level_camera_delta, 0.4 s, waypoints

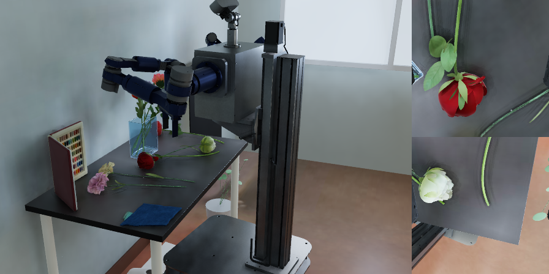R 8 612 2308, -8 94 -32, 34 33 88, 85. L -159 667 1918, -2 99 11, 50 10 -86, 85. Base. Camera 844, 0 34 94, 100 0 0

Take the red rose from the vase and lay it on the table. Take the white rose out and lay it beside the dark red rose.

R500500500500500500501 L446462413500500500501 B500500500
